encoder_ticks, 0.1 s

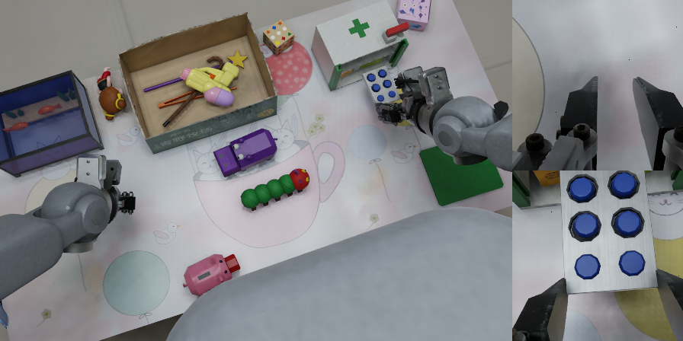R joints -42 26 -40 90 82 -9 23, 405 -360 85, 50 5 -87, 8 -100 -1, 54. L joints 5 -41 82 -93 -96 20 -30, 379 226 78, 25 -10 -96, -34 -94 1, 22. Camera 99 33 1221, 21 -7 -97, -31 -95 0
1569,2341,1591,3077,2986,1942,2306,54,2101,1587,2977,988,956,2273,1705,22

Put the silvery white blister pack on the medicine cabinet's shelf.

1579,2353,1592,3062,2981,1928,2303,13,2101,1587,2977,988,956,2273,1705,22
